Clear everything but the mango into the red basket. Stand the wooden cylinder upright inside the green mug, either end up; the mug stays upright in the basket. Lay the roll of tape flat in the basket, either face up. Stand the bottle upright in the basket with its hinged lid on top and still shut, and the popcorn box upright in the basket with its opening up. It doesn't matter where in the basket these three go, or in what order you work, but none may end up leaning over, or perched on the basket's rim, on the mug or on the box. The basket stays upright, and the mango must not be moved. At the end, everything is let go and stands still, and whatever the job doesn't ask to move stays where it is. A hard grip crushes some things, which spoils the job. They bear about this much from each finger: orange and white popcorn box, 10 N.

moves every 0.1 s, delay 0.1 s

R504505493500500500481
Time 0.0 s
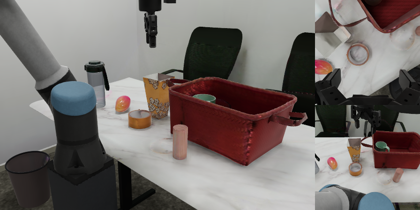C521 R496541500502600501514501401085

R508510486500499500481
R518522470500498500483
R523530459500496501500
R528538447499495501500
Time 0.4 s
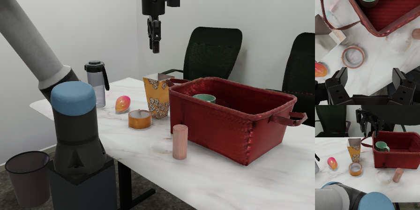C521 R502548489502600501517501402066

R528540443499493501500
R527542440499493501500
R525542440499493501500
R521546442499494501500
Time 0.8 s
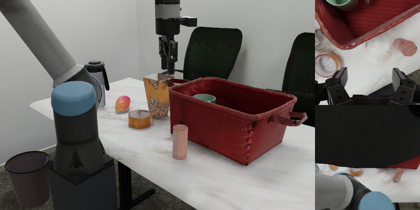C521 R512560470501600500525500403066

R518549444499494501500
R513555453500495501500
R510558462500497501500
R504549479
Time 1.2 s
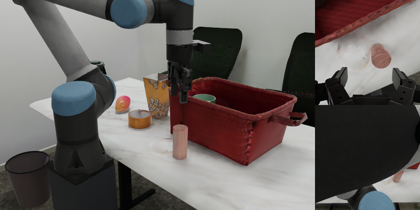C521 R518580452501600500531499405066

R501538489
R498519498
R498511499
R497503500
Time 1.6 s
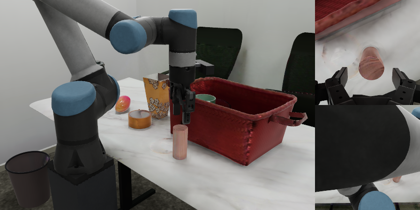C521 R519587450501600500531499405066

R497503500
R497502500
R497502501
R498502500
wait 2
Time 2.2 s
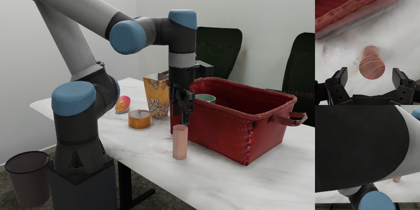C521 R518588450500600500531500405066

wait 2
R500506498
R501513497
R501519497
R500520499
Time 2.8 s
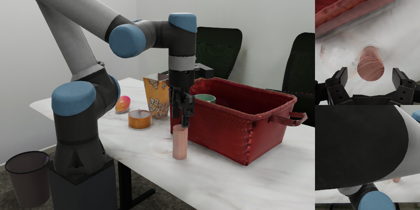C521 R518591449500600500531500405066

R500513499
R500506500
hold
hold
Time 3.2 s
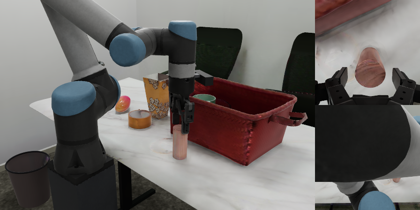C521 R518594449500600500531500405066

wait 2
R500499500500499500460
R500499499500499500460
R500499499500499500460
R501499499500500500460
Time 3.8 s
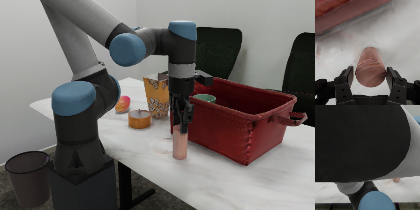C521 R518594449500600500531500405043

R500490500500500500460
R501483500500500500460
R501460500500501500460
R501445500
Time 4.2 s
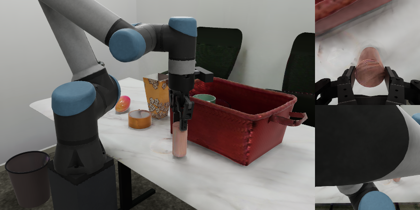C521 R518589449499600500531500405043

R502427502500502499490
R503422504500503499490
R507419511500505499490
R509421517500507500490
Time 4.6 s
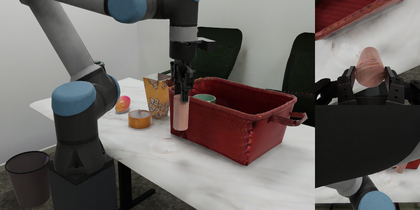C521 R519559451499600500526500404043

R515429532500511499490
R520436542500515500490
R527454557500520499490
R530468564500524500490
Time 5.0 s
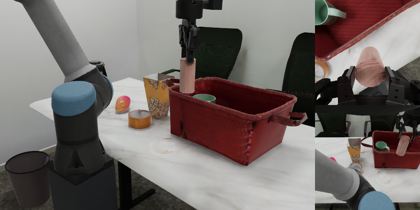C521 R525539464500600500510500401043

R532489571500526500490
R533499572500527500490
R531514568500524500490
R529521564500521500490
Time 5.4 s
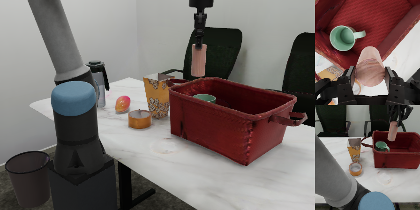C521 R537538489500600500477500403043

R521525544500513500490
R514522530500508500490
R505512511
R502505506
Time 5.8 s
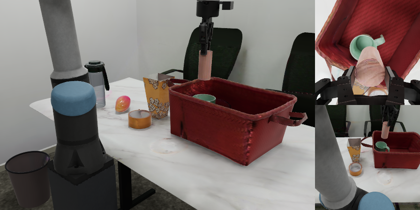C521 R543547501499600500465500406043

hold
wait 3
R501507504
R503515507500501499490
R504536509
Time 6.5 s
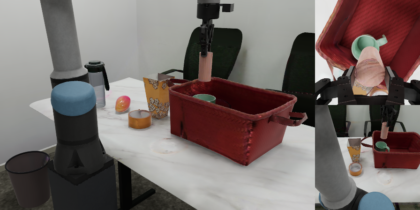C521 R544549503500600500465500406043

R505551509500502500490
R503566506
R501570503
R498565500
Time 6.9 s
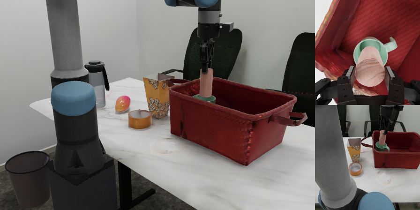C521 R545569505500600500463500407043

R498556500
R499539500
R499530500
R499519500
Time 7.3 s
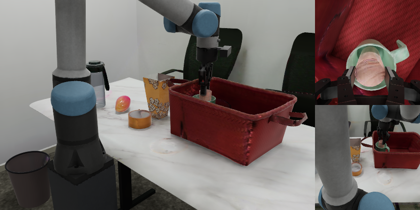C521 R545585505500600500463500407043

R498515499
R499508499
R499505500
R499502500
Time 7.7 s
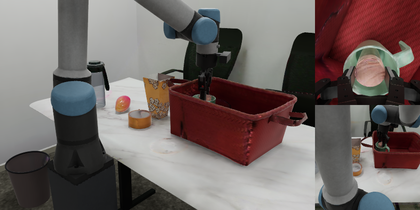C521 R545588505500600500463500407043

hold
hold
hold
R499500500500500500514
R500500500500500500507
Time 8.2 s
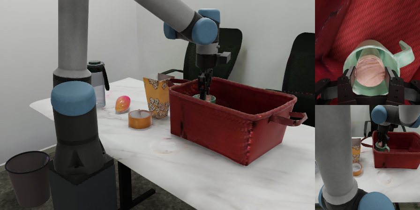C521 R545589505500600500463500407043

R500490500500500500507
R500480500
R497457499
R494442499
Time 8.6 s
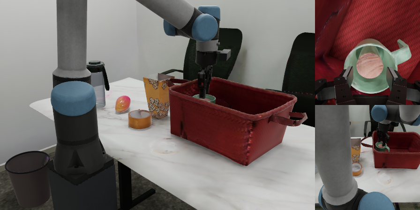C521 R544583505499600500463499407050

R480440499
R467449499
R445469498
R432482497
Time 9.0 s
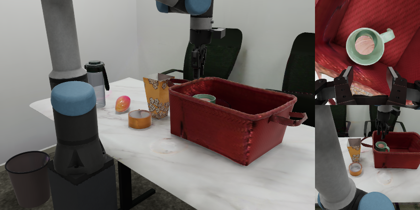C521 R534564504500600500463500407050

R422500496
R422508496
R424521496
R426528496
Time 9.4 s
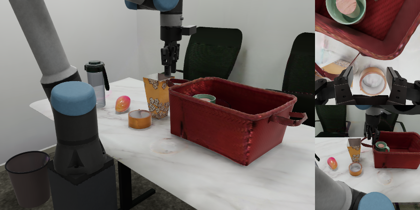C521 R506567503500600500463500407050

R434542496
R441551496
R458561498
R469564498
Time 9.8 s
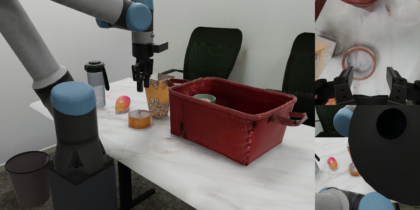C521 R484584501500600500463500407050

R485553499
R491539499
R498518500
R498508500
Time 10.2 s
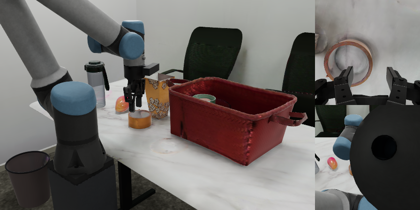C521 R480600501500600500463500407050

hold
hold
R499507499500500500486
R499513499500500500486
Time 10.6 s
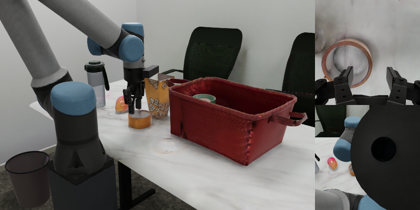C521 R480600501500600500463500407048

R499520499500500500488
R500522500
R500521499
R500519499
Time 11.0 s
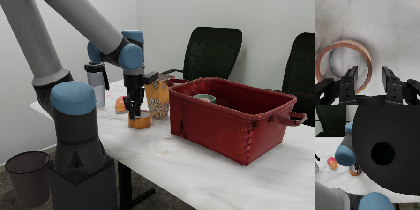C521 R480607501500600500463500407036

R500511499
R499505500
hold
hold
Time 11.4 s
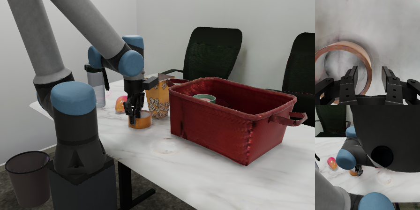C521 R480610501500600500463500407036

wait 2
R501500500500500500464
R501500500500500500464
R501500500500500500466
R500499500500500500481
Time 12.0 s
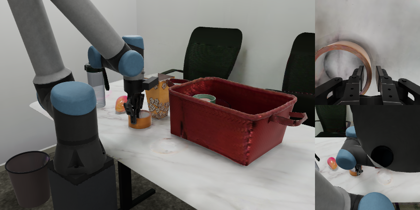C521 R480610501500600500463500407009

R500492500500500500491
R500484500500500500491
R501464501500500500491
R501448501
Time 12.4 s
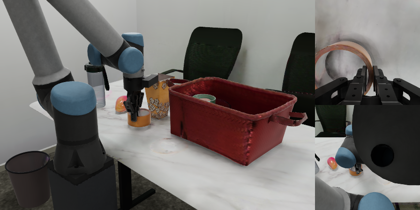C521 R479605500499600499463499407009

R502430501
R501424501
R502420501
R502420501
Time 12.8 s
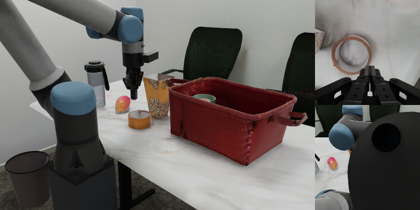C521 R479580501499600499463499407002

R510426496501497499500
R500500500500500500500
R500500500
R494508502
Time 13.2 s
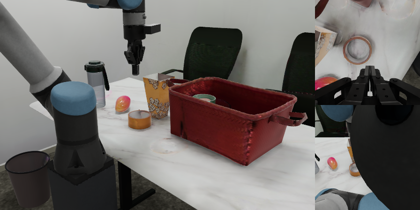C521 R479572500498600499463499407002

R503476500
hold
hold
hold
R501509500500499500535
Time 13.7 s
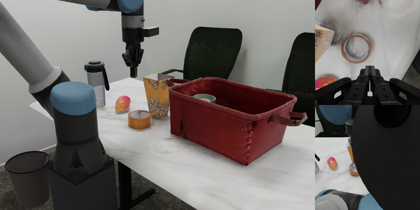C521 R480566500499600499463499407002

R501519500500499500535
R501542499500500499533
R500558499500500499521
R500570499500500499510
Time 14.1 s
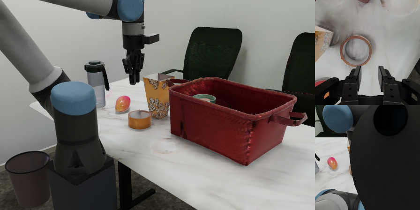C521 R481578500500600500463500407036

R499569499
R499554499
R498539499
R499518499
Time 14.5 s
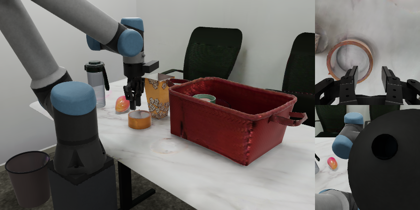C521 R481597500501600500464500407036

R498509499
R499502499
R499502499
R499501499
R499501499
hold
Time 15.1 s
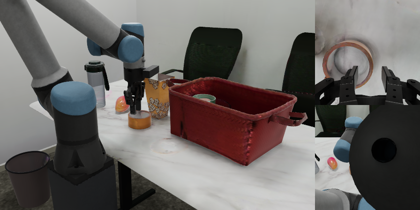C521 R481600500501600500464500407036

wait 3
R499506499
R498513499
R498520499
R499522500
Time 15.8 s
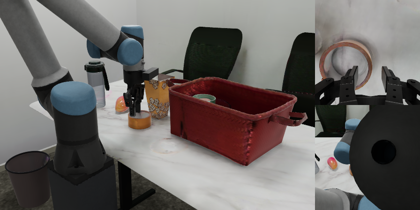C521 R480603500501600500464500407036

R500521500
R500519500
R500511500
R500505500
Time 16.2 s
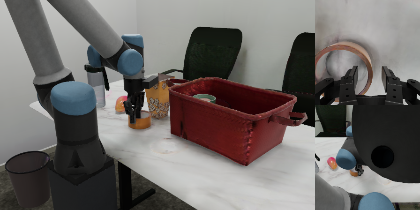C521 R480610500500600500464500407036

hold
hold
R500499500500500500464
R500499500500500500464
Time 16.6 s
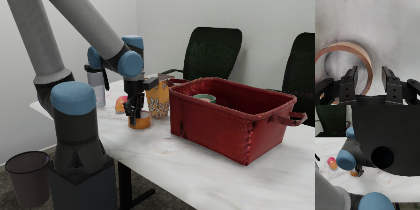C521 R480610500500600500464500407034

R500499500500500500466
R501499501501500500481
R500499501500500500491
R500500501500500500491
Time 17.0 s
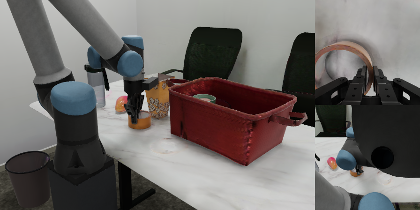C521 R480610500500600500464500407009

R500500500500500500491
hold
hold
hold
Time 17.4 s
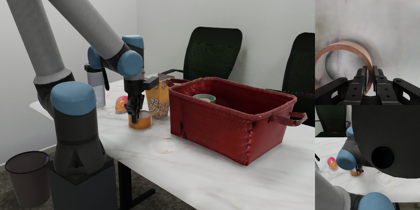C521 R480610500500600500464500407009

hold
R499493500
R499485500
R500464500
R501448501
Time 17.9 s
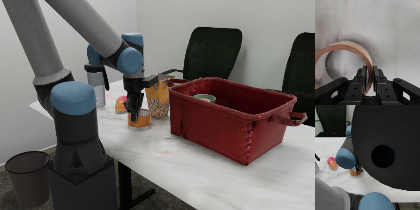C521 R479606500500600500464500407009

R502430501
R502424501
R502420501
R502420501
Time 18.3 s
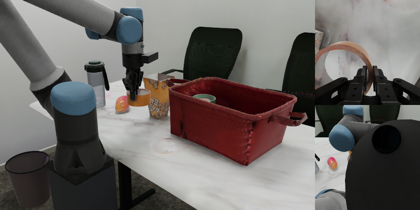C521 R480580500500600500464500407009

R510426497500497500491
R518432493500495500491
R537447483500491500491
R550457476501488499491
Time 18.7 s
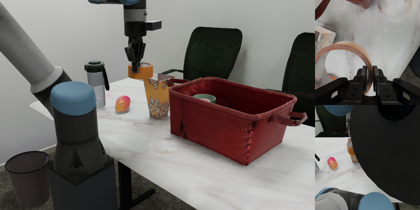C521 R485556497499600499469499405009

R564474468501483499491
R568483467501480499491
R571493465500478500491
R571496466500477500491
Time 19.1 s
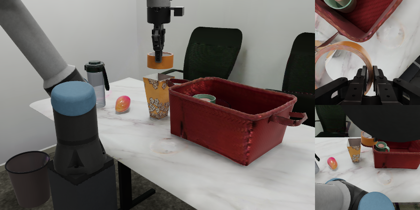C521 R508549486500600500492500400009

R571499465500476500491
R571499465500475499491
R572501465500476499491
R572503465500477499491
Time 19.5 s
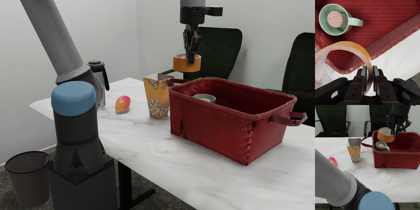C521 R533549473500600500522500402009

R567512467500481500491
R562519469500483500491
R544522478500489500491
R531519485500493499491
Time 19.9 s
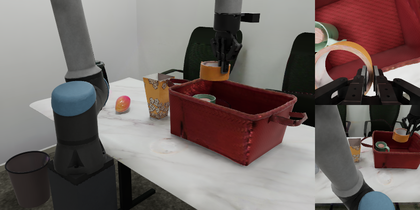C521 R555555462499600500543500410009

R513510494
R506504497
hold
hold
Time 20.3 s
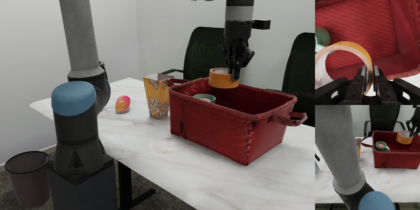C521 R558558461500600500545500411009

R505509498500499500491
R509518496500498500491
R510543495
R507561496500498500491
R503578498
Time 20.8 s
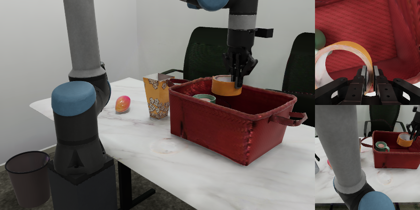C521 R561570459501600500546500411009

R501580499
R499576500
R499569500
R499551500
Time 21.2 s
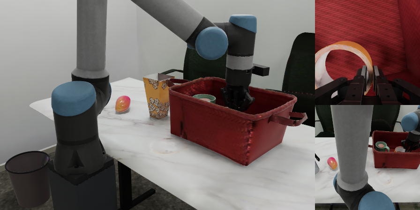C521 R562597459501600500547500412009

R499538500
R499523500
R499518500
R499509500
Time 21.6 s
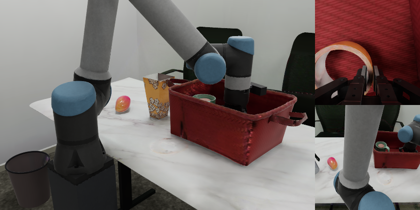C521 R562607459501600500547500412009

R499505500
hold
hold
R500501500500500501519
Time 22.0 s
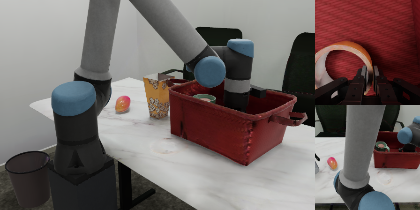C521 R562608459501600500547500412009

R500500500500500501519
R500490500500500500519
R500480500500500500509
R498456503
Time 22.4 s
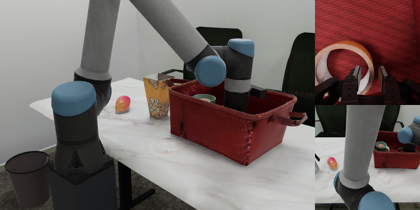C521 R561606459500600500547500412028

R496439507500499500500
R485430520499498499500
R476434532499496498500
R464446545498495498500
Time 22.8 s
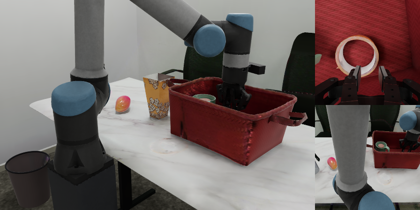C521 R554583467500600499550499413028

R460454551498494498500
R454466557498494498500
R453472558498493498500
R451477560498492498500
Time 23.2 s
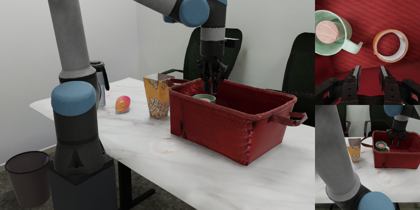C521 R538571487502600497557496418028

R450480560497491498500
R450481561497491497500
R451481560497492497500
R451480560498492497500
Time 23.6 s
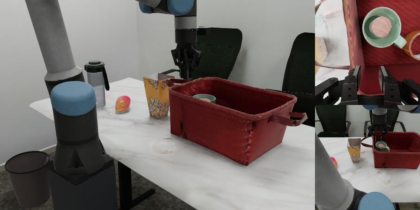C521 R522566506505600494564492424028

R450480560498492497500
R450483561498493498500
R450486561498494498500
R457500554498495499500
